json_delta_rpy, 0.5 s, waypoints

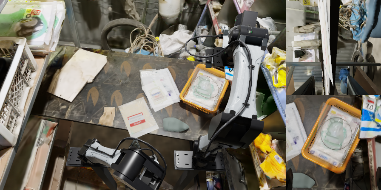R 281 -280 311, 47 -2 -88, -1 -100 2, 98. L 66 43 7, 99 -1 -14, -14 -2 -99, 38. Camera -255 -11 883, 56 3 -83, 4 -100 -1

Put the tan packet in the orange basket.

{"right": {"position": {"x": 0.2, "y": 0.0, "z": 0.2}, "rotation": {"roll": 0.0, "pitch": -0.1, "yaw": 0.0}}, "left": {"position": {"x": 42.3, "y": 7.3, "z": 9.1}, "rotation": {"roll": 1.7, "pitch": -0.5, "yaw": 1.3}, "grip": 0.35}}
